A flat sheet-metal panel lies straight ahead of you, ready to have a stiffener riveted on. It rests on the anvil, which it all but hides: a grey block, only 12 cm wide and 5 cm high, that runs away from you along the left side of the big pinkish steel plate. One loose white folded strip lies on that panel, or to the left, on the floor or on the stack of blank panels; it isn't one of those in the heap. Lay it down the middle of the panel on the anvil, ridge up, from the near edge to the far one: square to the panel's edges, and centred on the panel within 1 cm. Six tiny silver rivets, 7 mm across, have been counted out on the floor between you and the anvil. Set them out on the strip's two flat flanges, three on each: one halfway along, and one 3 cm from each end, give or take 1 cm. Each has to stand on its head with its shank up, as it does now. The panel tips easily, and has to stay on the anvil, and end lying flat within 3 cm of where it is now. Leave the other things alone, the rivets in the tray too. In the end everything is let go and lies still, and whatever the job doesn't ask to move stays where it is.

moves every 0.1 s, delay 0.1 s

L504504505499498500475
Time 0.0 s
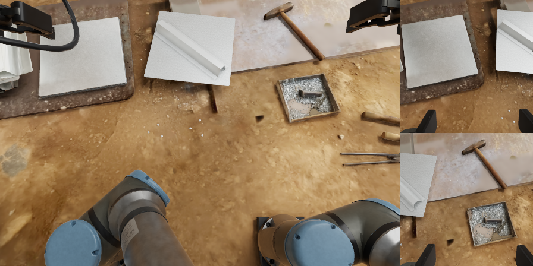C569 R578581333500588548600501498087 L423585332502588547600499499087

L509507510498497499475
L518514519496494498475
L522518525496492498491
L531525535494489498500
L535530540493487497500
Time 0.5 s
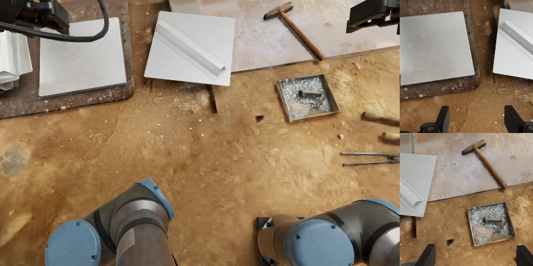C569 R578581333500588548600501498087 L430590339499590543600497507062

L540533545491486496500
L541533546492485496500
L542533548492485496500
L543533548492485497500
L542533548491485497500
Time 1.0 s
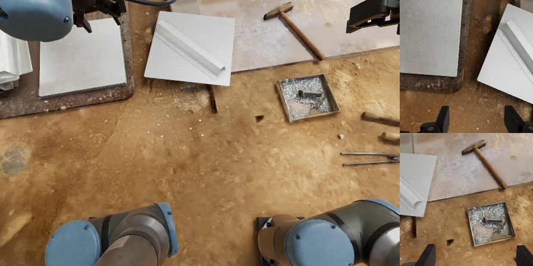C569 R578581333500588548600501498087 L448605359496595530595494530063

L543533547491485497500
L542534547491484496500
L543534547492485496500
L543534548492485496500
L543533547492485496500
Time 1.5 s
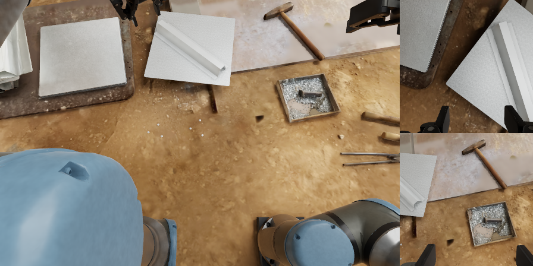C569 R578581333500588548600501498087 L468620381496599516585495553063

L540531545492485497500
L538530541492487497500
L532525534493489497500
L527521529495491497500
L519515521496493498500
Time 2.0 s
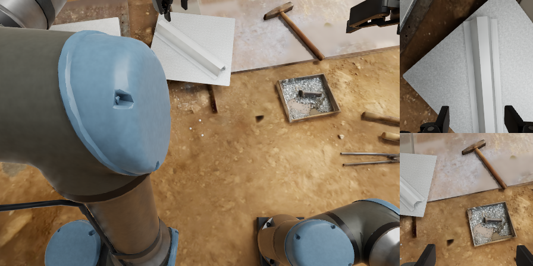C569 R578581333500588548600501498087 L485634399499600503571499570063

L515511516497495499500
L508505507
L504502503
hold
hold
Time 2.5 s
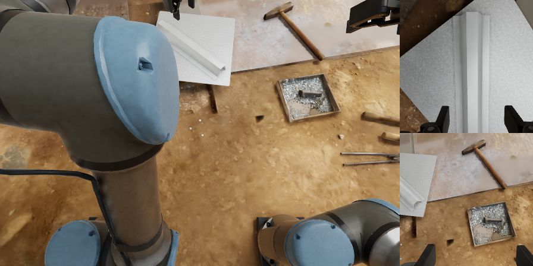C569 R578581333500588548600501498087 L489637404500600500567500574063

L501508499
L502516498
L504531497
L505540496
L505546495
L505545494
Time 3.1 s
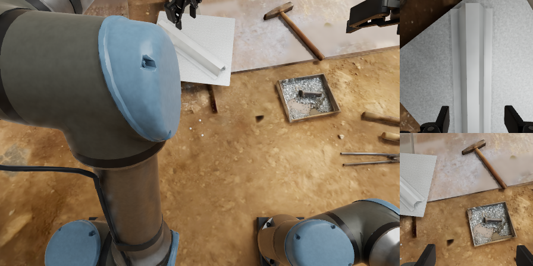C569 R578581333500588548600501498087 L491648403500600500567500574063

L505538495
L504533496
L503523498
L502518498
L502509499
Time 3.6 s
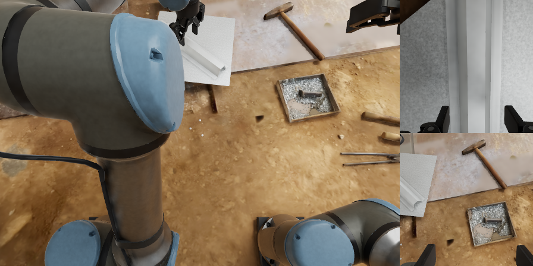C569 R578581333500588548600501498087 L492663402500600500567500574063

L501505499
hold
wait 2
L500504499
L500507499
L500509499
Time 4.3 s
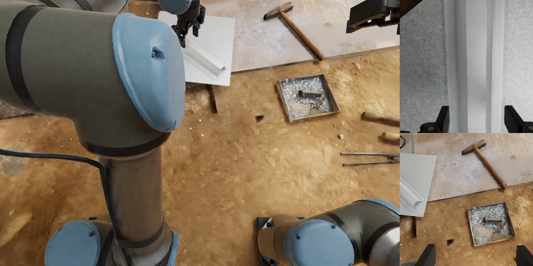C569 R578581333500588548600501498087 L492665401500600500567500574063

L500509500
L500510500
L500510500
L500509500
L500507500
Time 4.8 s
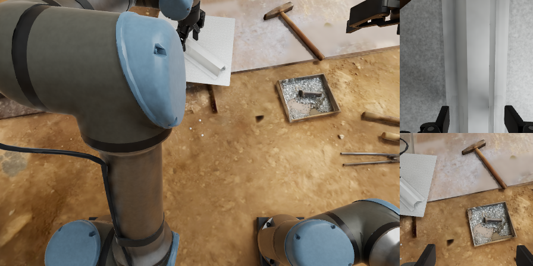C569 R578581333500588548600501498087 L492670401500600500567500574063

L500504500
L500502500
hold
hold
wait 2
L500500500500500500460
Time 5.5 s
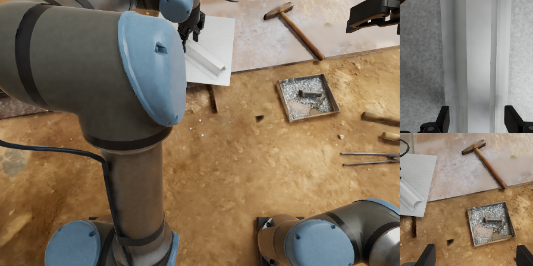C569 R578581333500588548600501498087 L492671401500600500567500574063

L500500500500500500460
L500500500500500500460
L500500500500500500460
L500500499500500500464
L500500499500500500464
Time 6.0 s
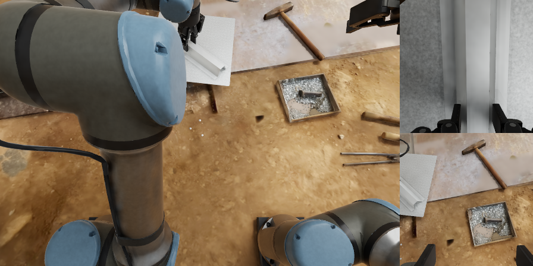C569 R578581333500588548600501498087 L492671401500600500567500574037

L500500499500500500464
hold
L500495500500502500490
L500491500500503500490
L500489501500512500490
L501489503501518500490
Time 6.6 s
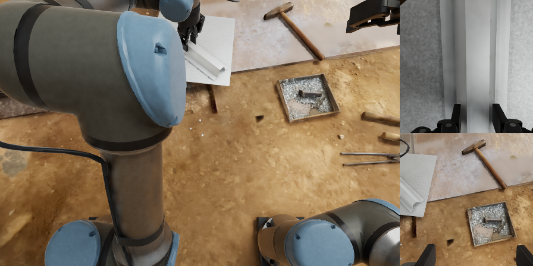C569 R578581333500588548600501498087 L492670401500600499569501572037

L501491504501524500490
L502491504501523500490
L502492506501524500490
L502494506500524500490
L502496507500524500490
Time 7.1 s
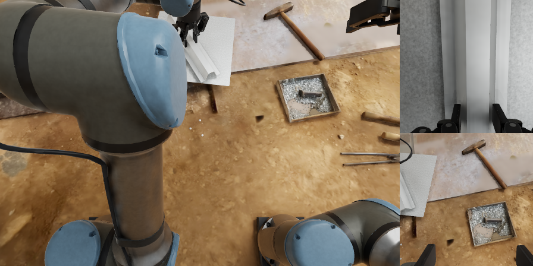C569 R578581333500588548600501498087 L493667402500600500590500543037

L502499506500524500490
L502500506501523500490
L502501506501523500490
L502501506500523500490
L502502506500524500490
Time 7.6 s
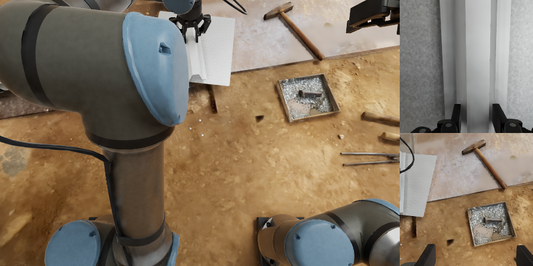C569 R578581333500588548600501498087 L494667404500600500600500508037

L501505504500517500490
L501508503501510500490
L500505502
L500503501
hold
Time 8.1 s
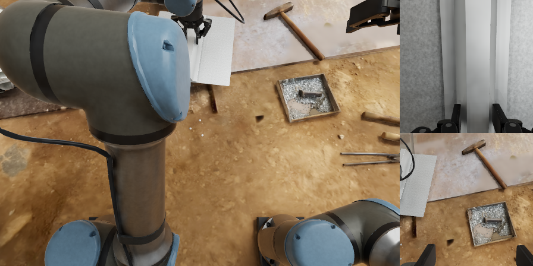C569 R578581333500588548600501498087 L494670406500600500599500488037

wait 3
L500500501
L500501501
L500501501
L500501501
L500501500
L500501500
L500501500
L500502499
L500502499
L500502499
hold
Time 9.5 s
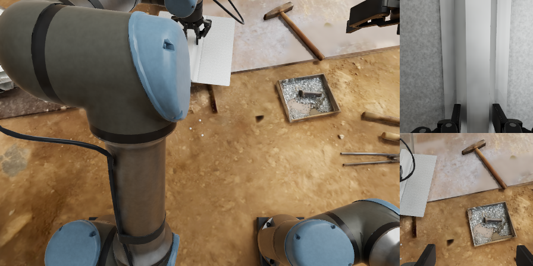C569 R578581333500588548600501498087 L494671406500600501599500488037

L500502500
L500502500
L500502500
L500500500
hold
L500499499
hold
L500499499500500500514
L500499500500500500514
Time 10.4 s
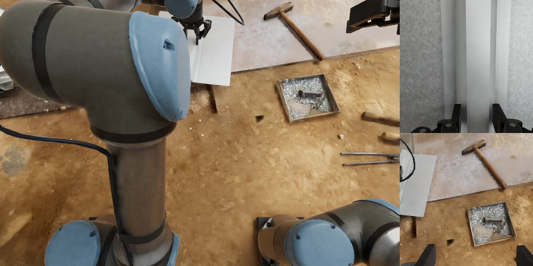C569 R578581333500588548600501498087 L494671406500600501599500488037

L500492500500500500514
L500486500500500500510
L497473493500495500500
L494467485501489500500
L486471466501478500500
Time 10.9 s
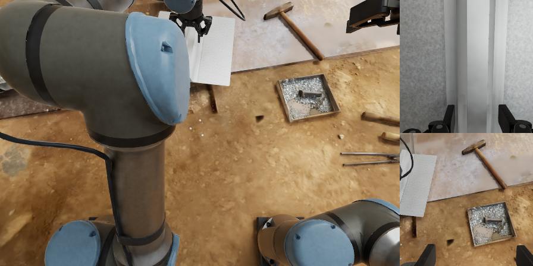C569 R578581333500588548600501498087 L494665404500600500600500491051

L479481453500471500500
L475492443500466500500
L475497443500465500500
L476501441501465500500
L475501442500465500500
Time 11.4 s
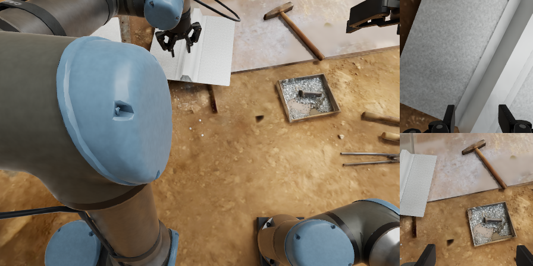C569 R578581333500588548600501498087 L485660381500600500593500537051

L476504442500466500500
L475508443500465500500
L476515444501465500500
L476519446501465500500
L478525448500466499500
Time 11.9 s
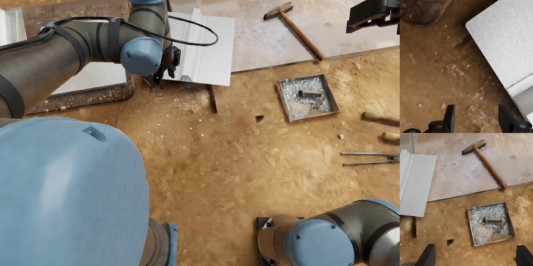C569 R578581333500588548600501498087 L473664355499600500560501580051

L479528450500467499500
L482528457500470500500
L485525464500474501500
L489518475500484500500
L491514481501492500500
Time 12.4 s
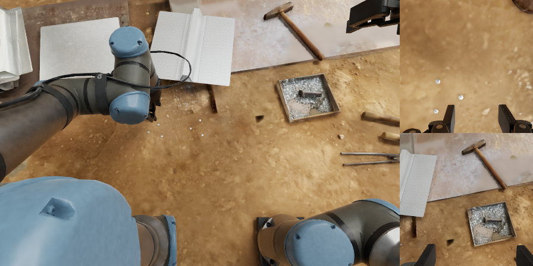C569 R578581333500588548600501498087 L465676335500600499517501599051

L495506491
L498502497
hold
hold
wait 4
L500506499500500500469
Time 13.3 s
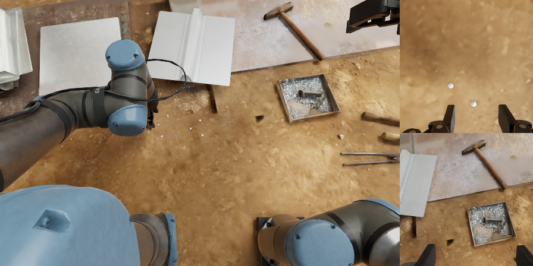C569 R578581333500588548600501498087 L463678331500600500513500599051

L501512499500500500469
L502518498500500500469
L503519498499500500485
L502517497
L501514498
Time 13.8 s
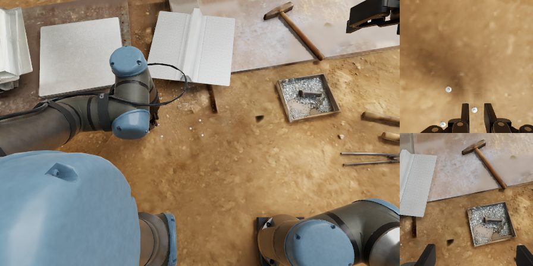C569 R578581333500588548600501498087 L464684331500600500513500599019

L501510498
L501507499
L501504499
L500502499
hold
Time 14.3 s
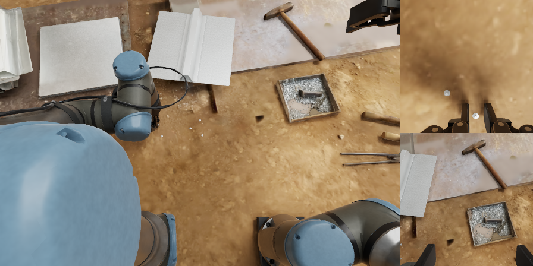C569 R578581333500588548600501498087 L464687331500600500513500599019

hold
hold
L501501499
hold
L501501499
L500502499
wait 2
L500501500
hold
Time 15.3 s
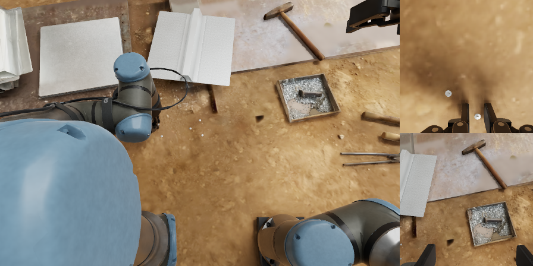C569 R578581333500588548600501498087 L464688331500600500513500599019

L500502500
L500500500
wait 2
L500502501
L500502501
hold
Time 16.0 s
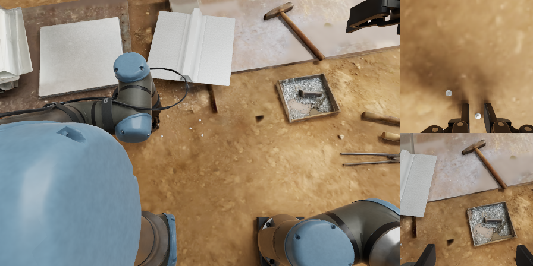C569 R578581333500588548600501498087 L464688331500600500513500599019

hold
L500500500
hold
hold
hold
L500499500
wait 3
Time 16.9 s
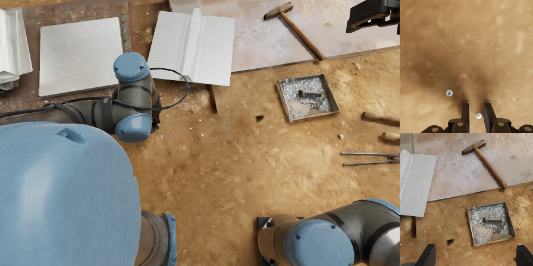C569 R578581333500588548600501498087 L464688330500600499513501599019

hold
L500499501500500500481
L500499501500500500481
L500500500500500500481
hold
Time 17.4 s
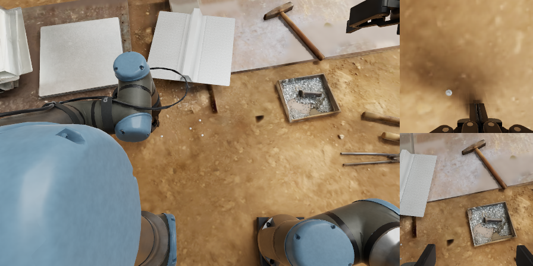C569 R578581333500588548600501498087 L464687331500600499513501599003

L500494501
L501487501
L504476510
L507470518
L512462533
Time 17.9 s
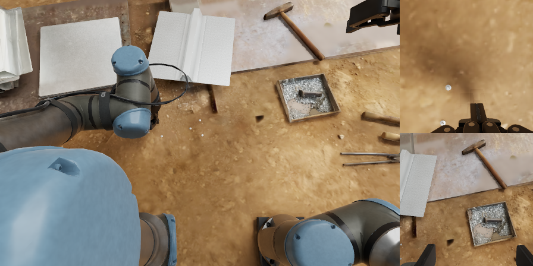C569 R578581333500588548600501498087 L465682332500600499513501599001

L515458541
L520459553
L522465558
L524477561
L523485560
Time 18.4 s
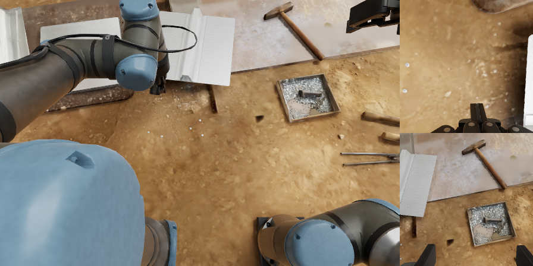C569 R578581333500588548600501498087 L473664354499600500513500599001

L520495551
L517499544
L512502530
L509502523
L505502511
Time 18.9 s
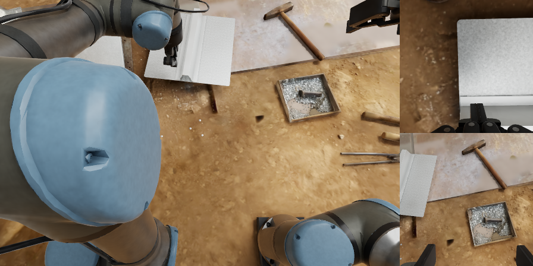C569 R578581333500588548600501498087 L480662374499600500513500599001

L503502505
hold
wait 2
L501508500
L500514500
L500520499
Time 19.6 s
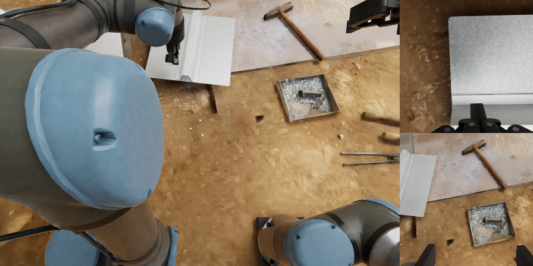C569 R578581333500588548600501498087 L481664377500600500513500599001

L500522499
L500520499
L500517499
L500512499
L500509499
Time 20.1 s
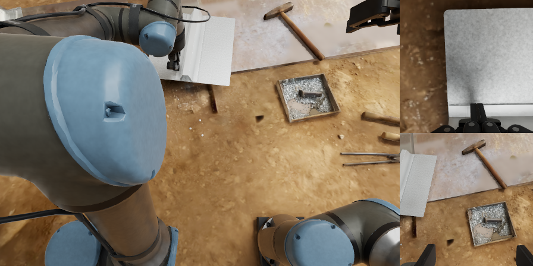C569 R578581333500588548600501498087 L481672377500600500513500599001

L500505499
L500502499
hold
hold
L500501499500499500518
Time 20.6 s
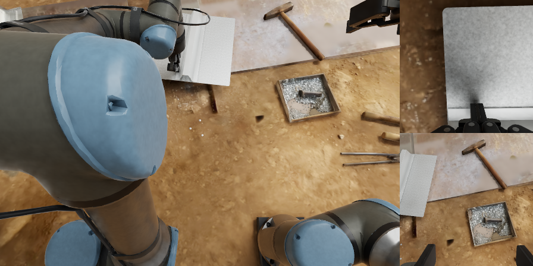C569 R578581333500588548600501498087 L481673376500600500513500599001

L500501499500499500518
L500494500500499500518
L500487500500500500506
L497475496
L495467491
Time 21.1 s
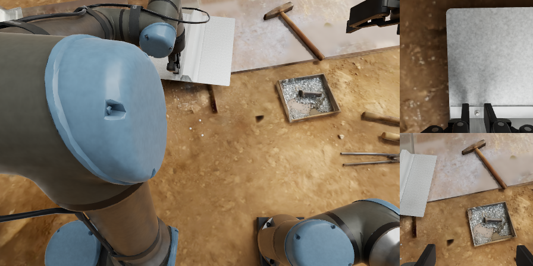C569 R578581333500588548600501498087 L481671376499600499512501599019

L486471473
L479480457
L472497442
L470506440
L469519438
